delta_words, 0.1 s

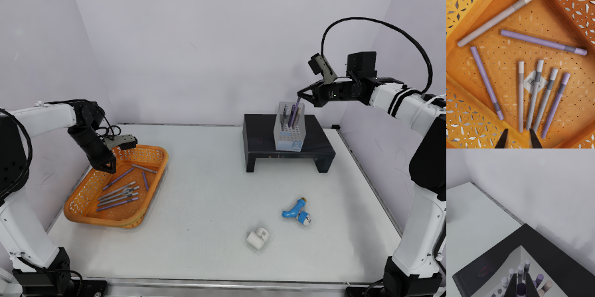R 270 359 697, -67 39 63, 68 -2 73, 7. L -370 558 525, 14 99 10, 61 0 -79, 19. Camera 668, 1 66 75, 100 -1 0

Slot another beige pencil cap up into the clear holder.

R right 1 down 14 away 5 ccw 1 close 7 L down 1 near 3 tipnear 1 close 2
